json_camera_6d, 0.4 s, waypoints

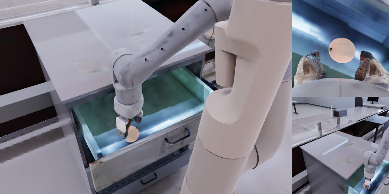R -55 111 872, 0 73 68, -56 57 -61, 75. Camera 511, 0 -74 -68
{"arm": {"position": [-0.055, 0.111, 0.872], "rotation": [0.829, 0.380, -0.410, -0.559, 0.567, -0.605], "gripper": 0.075}}

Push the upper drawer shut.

{"arm": {"position": [-0.014, 0.052, 0.824], "rotation": [0.752, 0.426, -0.503, -0.657, 0.422, -0.624], "gripper": 0.076}}
